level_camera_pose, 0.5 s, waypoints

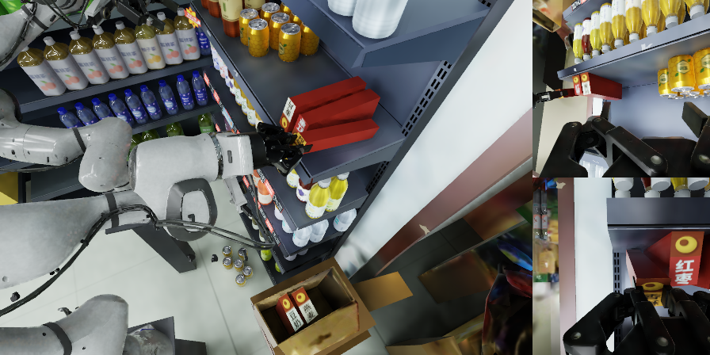R 79 474 386, 85 33 42, -44 0 90, 26. L -245 387 730, 84 52 -18, 20 1 98, 88. Camera 545, 0 85 53, 100 0 0
R520618347585533542456500590026 L439597432584552482520501598088

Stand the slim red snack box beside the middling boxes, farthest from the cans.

R526628350585532542456499590000
